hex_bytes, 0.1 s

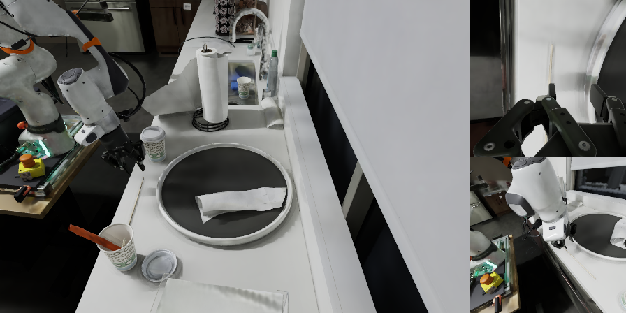R -328 671 735, 31 95 -2, 95 -30 5, 46. Camera 755, 0 64 77, 100 0 0

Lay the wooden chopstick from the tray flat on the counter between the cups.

80484271B80980A7FD07D
